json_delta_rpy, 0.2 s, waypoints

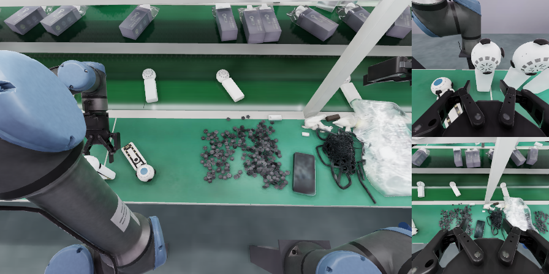R 377 -363 416, 47 -1 -88, 0 -100 1, 88. L 307 377 86, -82 -1 -57, -2 100 1, 74. Camera 77 0 752, 44 2 -90, 2 -100 -1

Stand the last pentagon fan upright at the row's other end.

{"left": {"position": {"x": 13.9, "y": 0.2, "z": 9.7}, "rotation": {"roll": 0.1, "pitch": -0.1, "yaw": 0.1}, "grip": 0.84}}
